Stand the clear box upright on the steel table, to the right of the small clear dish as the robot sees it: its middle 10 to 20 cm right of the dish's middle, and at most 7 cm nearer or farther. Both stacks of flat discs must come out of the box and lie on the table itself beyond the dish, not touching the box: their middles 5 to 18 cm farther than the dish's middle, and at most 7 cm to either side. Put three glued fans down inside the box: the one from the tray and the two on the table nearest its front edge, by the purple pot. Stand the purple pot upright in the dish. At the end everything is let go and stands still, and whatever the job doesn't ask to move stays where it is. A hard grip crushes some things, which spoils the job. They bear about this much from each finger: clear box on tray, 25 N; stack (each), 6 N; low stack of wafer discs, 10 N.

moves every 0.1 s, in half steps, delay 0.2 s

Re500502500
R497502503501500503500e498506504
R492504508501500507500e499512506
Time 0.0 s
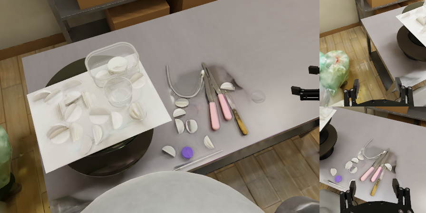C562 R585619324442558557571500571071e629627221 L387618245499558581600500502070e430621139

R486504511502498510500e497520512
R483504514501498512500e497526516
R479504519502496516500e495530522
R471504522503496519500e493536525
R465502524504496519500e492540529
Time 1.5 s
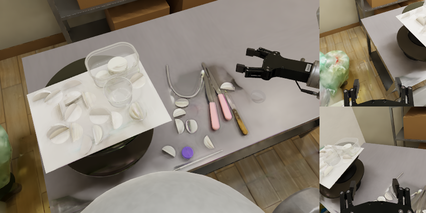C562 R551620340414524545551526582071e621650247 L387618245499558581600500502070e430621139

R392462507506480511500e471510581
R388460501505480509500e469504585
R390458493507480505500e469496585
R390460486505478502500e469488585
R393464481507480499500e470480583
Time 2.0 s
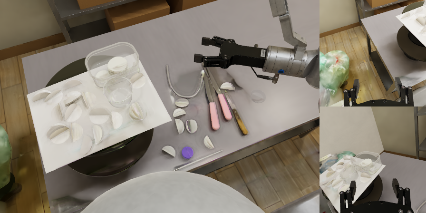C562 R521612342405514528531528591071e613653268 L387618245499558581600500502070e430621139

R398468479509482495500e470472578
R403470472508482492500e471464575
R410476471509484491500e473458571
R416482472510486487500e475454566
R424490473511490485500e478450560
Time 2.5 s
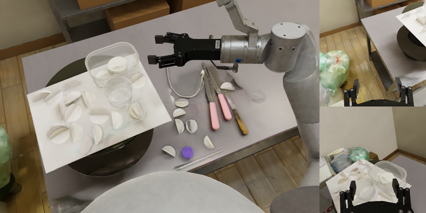C562 R497607337403517514518524595071e606647285 L387618245499558581600500502070e430621139

R434494477512492483500e480446555
R442500479513494482500e483444549
R450504484513496482500e483442543
R458508490513498482500e486444536
R469510497513500482500e489444530
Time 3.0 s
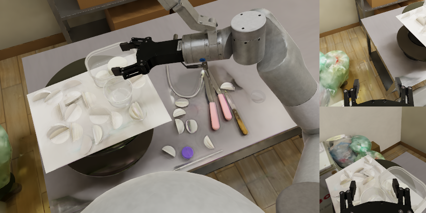C562 R480608330405531508513514598071e601635299 L387618245499558581600500502070e430621139

R476512500512502483500e493446525
R482512505512504483500e496448520
R487512510512504483500e495450515
R493510512511504485500e496456514
R497510512508506486500e499460508
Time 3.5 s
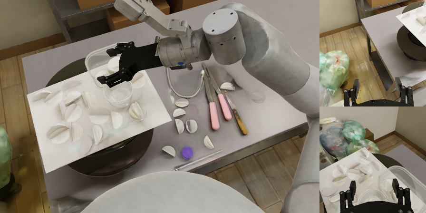C562 R472613330412546513516501599071e599621306 L387618245499558581600500502070e430621139

R501510513507506488500e499466506
R502506514508504492500e500472504
R503504512505504493500e501478503
R502504510504504495500e499482502
R501502507e499490502
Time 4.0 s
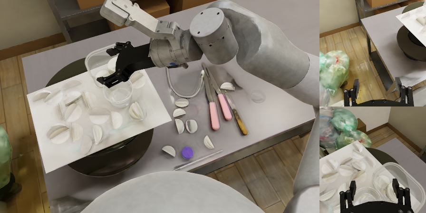C562 R472616332417553519519494598071e598614308 L387618245499558581600500502070e430621139

Re499496502
hold
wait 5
R496506498498502490494
R494512499497504483494
R482518496494506473487
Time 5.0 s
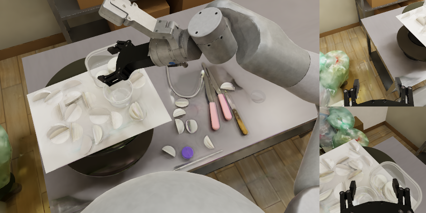C562 R472617334419555521521493598071e597611308 L387618245499558581600500502070e430621139

R479528497490510463487e432426529
R473526492491508461487e432392520
R481514504497510462487
R482508505497508468487
R483510503498508471487
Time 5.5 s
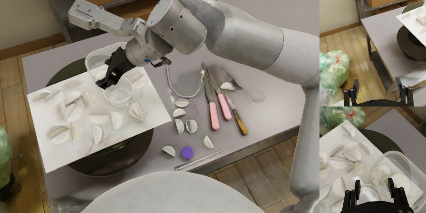C562 R469626333443580521528495596050e583596313 L387618245499558581600500502070e430621139

R485516504500506480487
R481518503501502487487
R483530503499500493487e473470492
R481536504500500496490e479474493
R487526510503500499494
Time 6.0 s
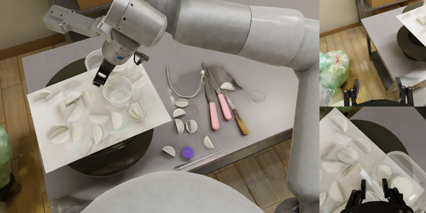C562 R464632334457588520531493595028e572582312 L387618245499558581600500502070e430621139

R488522503
R493514497498500499487e493486495
R495506496498500499494e494480493
R500496500503500499489
R500498500500500500491
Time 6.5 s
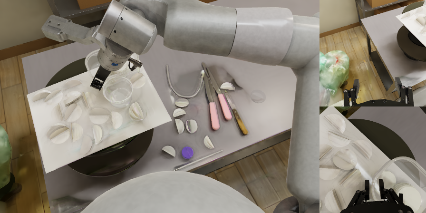C562 R462636336458588521531493595013e569579312 L387618245499558581600500502070e430621139

R499502497500498500493
R499502497500498500495
hold
hold
hold
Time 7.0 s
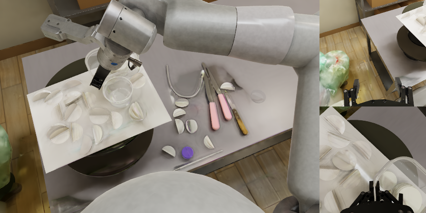C562 R462636336458588521531492595002e569578311 L387618245499558581600500502070e430621139

R501500498500500500504
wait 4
R500478500
R500456500
R513436510
R526428516e519448471
R562454532e554468476
R596478549
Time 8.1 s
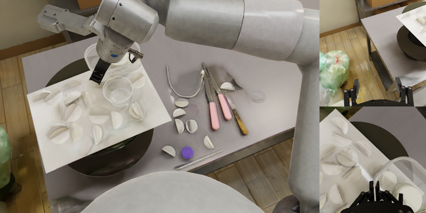C562 R464628335458589519530493595002e571575310 L387618245499558581600500502070e430621139

R621506553
R627512554
R633518550e601518464
R632522543
R630528538
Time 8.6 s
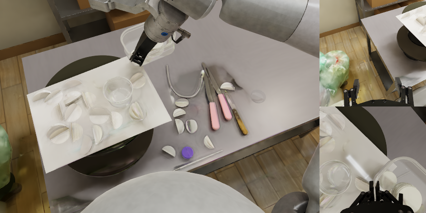C562 R490627346458588521530492595002e591575303 L387618245499558581600500502070e430621139

R630534533
R628540526499506502500e579528445
R627542524499506502500e574532441
R628542522
R625544520501504503500
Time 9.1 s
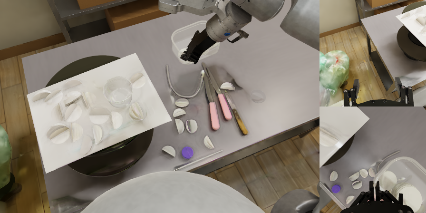C562 R523637354459589521531492595002e613583292 L387618245499558581600500502070e430621139

R624550516501506503500
R621552512
R620554510
R622554510498506504500
R621558508498506504500
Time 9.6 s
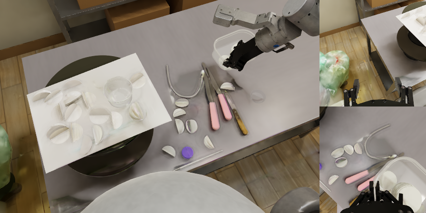C562 R555650358460589522532491594002e627598278 L387618245499558581600500502070e430621139

R620562505500506504500
R622564501501506503500e515534452
R621566499499506502500e512510459
R629582491495506498500
R628582489495506498500
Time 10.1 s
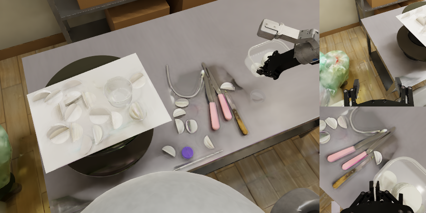C562 R585664360458587525535490593002e632614267 L387618245499558581600500502070e430621139

R607566495
R594562496498504499500
R571560498
R553562499e498472514
R533564499e497466523
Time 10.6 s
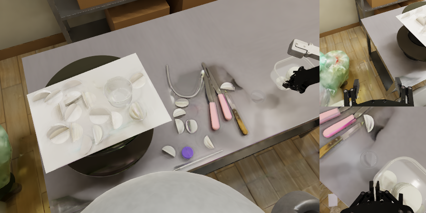C562 R612681359459588524537492592002e633614264 L387618245499558581600500502070e430621139

R527574492
R517570492
R509560495
R505544498
R505532498
